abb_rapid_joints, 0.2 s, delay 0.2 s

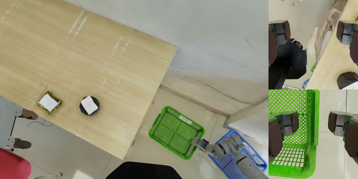R joints 120 -73 29 51 -142 53 61, 417 -327 83, 13 3 -99, -48 -87 -9, 69. L joints -13 40 -39 -103 -116 133 -157, 344 515 790, 0 0 -100, 100 -4 0, 102. Camera 273 26 1712, 30 7 -95, 10 -99 -4
T_ROB_R: MoveAbsJ [120.4,-73.4,29.0,50.5,-142.2,52.7,61.1], vmax, fine, tool0;
T_ROB_R: g_MoveTo 69.0;
T_ROB_L: MoveAbsJ [-13.5,39.8,-38.8,-103.5,-115.9,133.4,-156.6], vmax, fine, tool0;
T_ROB_L: g_MoveTo 102.0;

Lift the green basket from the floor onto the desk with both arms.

T_ROB_R: MoveAbsJ [120.8,-74.5,28.7,48.6,-142.1,52.4,60.7], vmax, fine, tool0;
T_ROB_R: g_MoveTo 50.6;
